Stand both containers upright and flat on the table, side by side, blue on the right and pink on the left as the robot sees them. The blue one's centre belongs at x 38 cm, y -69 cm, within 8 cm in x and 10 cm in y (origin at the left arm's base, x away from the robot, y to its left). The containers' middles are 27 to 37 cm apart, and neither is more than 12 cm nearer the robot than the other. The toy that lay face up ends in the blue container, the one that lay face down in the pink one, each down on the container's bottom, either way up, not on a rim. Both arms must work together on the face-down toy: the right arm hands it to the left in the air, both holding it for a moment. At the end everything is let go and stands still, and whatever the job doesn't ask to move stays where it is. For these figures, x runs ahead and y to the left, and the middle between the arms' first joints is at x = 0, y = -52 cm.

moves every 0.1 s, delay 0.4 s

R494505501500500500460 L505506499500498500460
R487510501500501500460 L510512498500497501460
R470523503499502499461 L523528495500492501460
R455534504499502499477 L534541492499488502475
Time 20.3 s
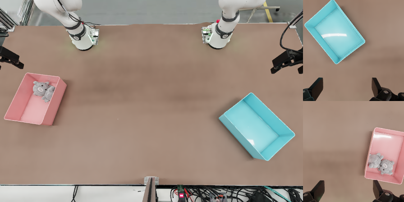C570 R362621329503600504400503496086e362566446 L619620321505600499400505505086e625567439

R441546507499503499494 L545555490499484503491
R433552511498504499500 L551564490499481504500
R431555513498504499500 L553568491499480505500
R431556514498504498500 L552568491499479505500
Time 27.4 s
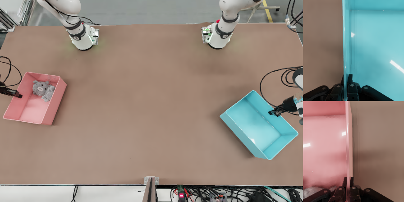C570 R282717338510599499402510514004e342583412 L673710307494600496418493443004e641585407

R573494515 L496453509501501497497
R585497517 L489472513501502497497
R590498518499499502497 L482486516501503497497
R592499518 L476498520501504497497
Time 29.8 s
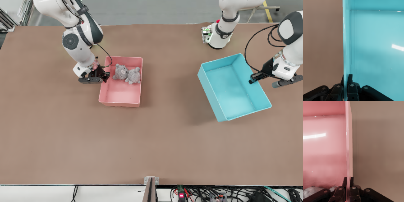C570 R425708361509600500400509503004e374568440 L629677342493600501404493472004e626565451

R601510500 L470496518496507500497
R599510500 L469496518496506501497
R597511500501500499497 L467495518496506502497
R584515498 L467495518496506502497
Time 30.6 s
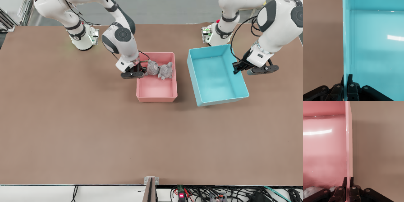C570 R478708367509600500400509499004e392577427 L611678357495600502401495488004e624565465

R515526491 L472494514497504502497
R512521492 L479493509497503502497
R511517492 L483493506497502502497
R512513492 L489493501497500502497
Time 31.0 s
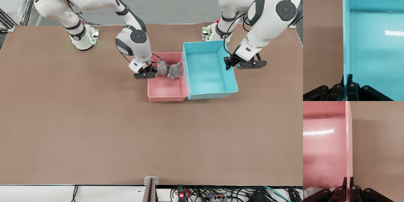C570 R492712369509600501400509498004e400584422 L602678364495600502400495495004e624566471

R512511493498501498497 L492493499498499502497
R512511493498501498497 L493493497498499502497
R512511493498501498497 L494493496498498502497
R512511493498502498497 L494493496498498502497
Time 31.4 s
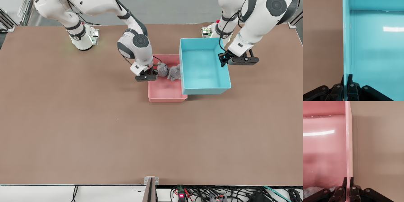C570 R492716368508600502400508498004e402586420 L597678368495600502400495500004e624567475

R512511493498502498497 L494493496498498502497
R511510494 L494494496498499502497
R508507496 L495495496
R505504497 L497497496
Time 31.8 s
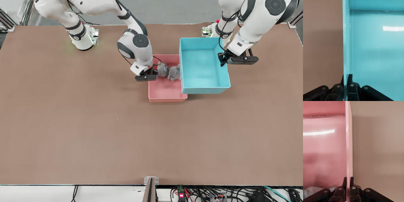C570 R492716368508600502400508498004e402586420 L597678368495600502400495501004e624567476

R502502499 L499498496
L500500497
L500500497
L500501498
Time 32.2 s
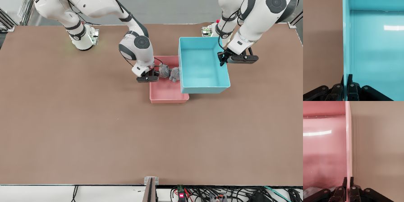C570 R495718367509600500400509499004e404588419 L596677368494600500400494500004e625567477

hold
hold
hold
hold
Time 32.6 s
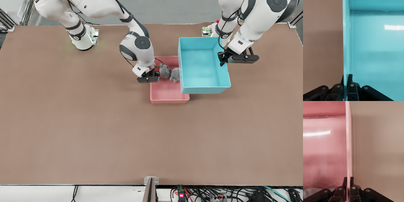C570 R496719366510600500400510499004e404589419 L596676368494600499400494500004e625567477

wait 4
R498500500500500500535
R498500500500500500535
R498500500500500500535
R498500501500499501522
R498500502500499501509
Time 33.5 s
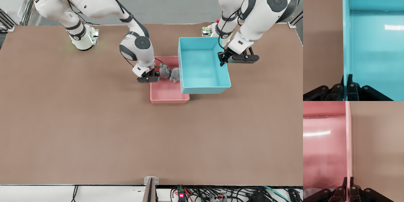C570 R496719366510600500400510499004e404589419 L595676368493600499400493500004e625567477

R498500502
R498500502
R498500502
R498500502
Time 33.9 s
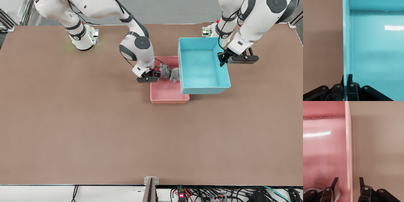C570 R496719366510600500400510500038e404589419 L595677367493600500400493500004e625567476

R498500502
R498500502
R498500501
R498500500
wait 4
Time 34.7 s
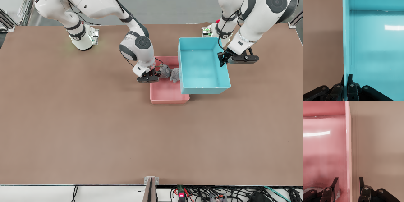C570 R496719366509600500400509499038e404588419 L595677367493600500400493500004e625567476

R499492500
R498484500
R493467500
R489453500
R473447498501500500540 L493500500
R458447498502500499540 L486500500
R438456498502500499540 L467500500
R424465498503499499534 L451501500
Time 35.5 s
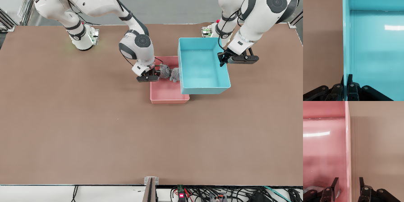C570 R495715366508600499400508499038e402586420 L595677367493600500400493500004e625567476

R415472498503499500520 L430502499
R412475499503500500507 L415504498
R413475498 L405505496
R415475498502500499500 L401506495
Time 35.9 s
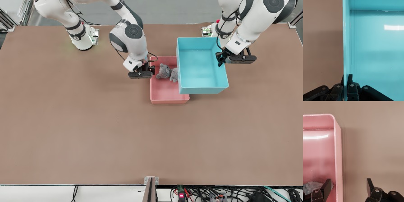C570 R483700362506600498400506499072e394578427 L591676368494600500400494500004e625567475

R416474498 L400506494
R417474498501500499500 L401506493
R418473497 L402506492
R420473496 L403506491
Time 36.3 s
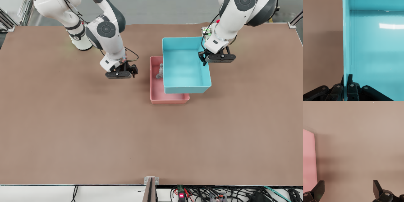C570 R455692358503600499400503499086e381570436 L568676369495600499400495500004e622566468

R421473496501499498500 L401506491
R422474495 L400506491
R423474494500499498500 L399506492
R422475492500499499500 L399505494
